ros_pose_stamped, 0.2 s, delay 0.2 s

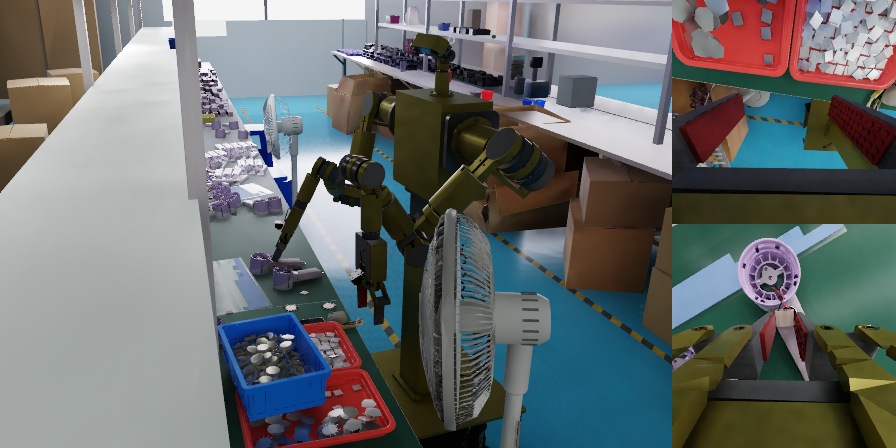R 457 -244 60, 37 -19 -91, -46 -89 -1, 22. L 409 442 168, 0 2 -100, 2 -100 -2, 83. Camera 949 1676 891, -32 -88 -34, -94 34 0
right_pose: {position: {x: 0.4568, y: -0.2443, z: 0.0597}, orientation: {x: 0.949, y: -0.234, z: 0.208, w: 0.047}}
right_gripper: {position: 0.0219}
left_pose: {position: {x: 0.4094, y: 0.4419, z: 0.1676}, orientation: {x: -1.000, y: -0.009, z: 0.002, w: 0.010}}
left_gripper: {position: 0.0830}

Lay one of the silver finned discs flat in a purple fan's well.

right_pose: {position: {x: 0.4568, y: -0.2443, z: 0.0597}, orientation: {x: 0.949, y: -0.234, z: 0.207, w: 0.047}}
right_gripper: {position: 0.0154}
left_pose: {position: {x: 0.4114, y: 0.4429, z: 0.1694}, orientation: {x: -1.000, y: -0.009, z: 0.002, w: 0.010}}
